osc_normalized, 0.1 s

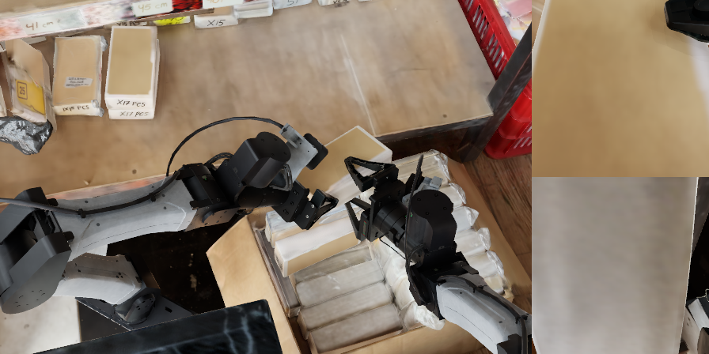R 330 73 367, 43 86 -29, -25 -20 -95, 90. L 295 129 364, 64 -47 -61, -41 -88 25, 92. Camera -119 -2 1261, 39 21 -90, 47 -88 0

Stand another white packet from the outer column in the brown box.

[0.000, 0.000, 0.000, 0.000, 0.000, 0.000, -0.63, 0.000, 0.000, 0.000, 0.000, 0.000, 0.000, -0.42]
